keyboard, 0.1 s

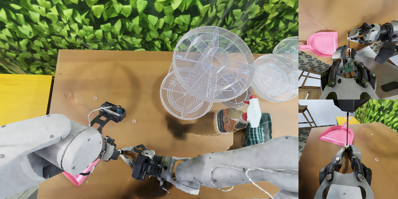R -50 660 -2, -94 16 29, 29 -6 96, 14. L -76 565 5, 20 98 -4, 90 -20 -40, 10. Camera 720, 7 96 29, 100 -7 0

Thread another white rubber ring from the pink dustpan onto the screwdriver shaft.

R> x14 L> d3 f9 x1
